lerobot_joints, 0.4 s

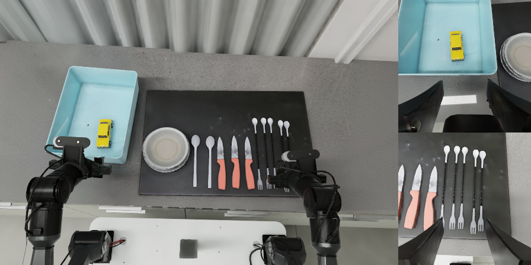R joints -2 51 -50 1 64 -3, 206 -289 129, 50 0 -87, 5 -100 3, 59. L joints 0 50 -58 -4 68 6, 212 283 163, 54 -2 -84, -5 -100 -1, 59. Camera 0 -1 921, 38 -2 -93, 3 -100 3
{"right_j1.pos": -1.8, "right_j2.pos": 50.7, "right_j3.pos": -50.0, "right_j4.pos": 1.1, "right_j5.pos": 64.1, "right_j6.pos": -2.8, "right_grip.pos": 59, "left_j1.pos": 0.2, "left_j2.pos": 49.9, "left_j3.pos": -57.8, "left_j4.pos": -4.4, "left_j5.pos": 67.6, "left_j6.pos": 6.0, "left_grip.pos": 59}

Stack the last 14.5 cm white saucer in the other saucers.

{"right_j1.pos": -2.4, "right_j2.pos": 52.1, "right_j3.pos": -50.4, "right_j4.pos": 3.2, "right_j5.pos": 63.0, "right_j6.pos": -2.8, "right_grip.pos": 61, "left_j1.pos": 0.2, "left_j2.pos": 49.9, "left_j3.pos": -57.8, "left_j4.pos": -4.4, "left_j5.pos": 67.6, "left_j6.pos": 6.0, "left_grip.pos": 60}
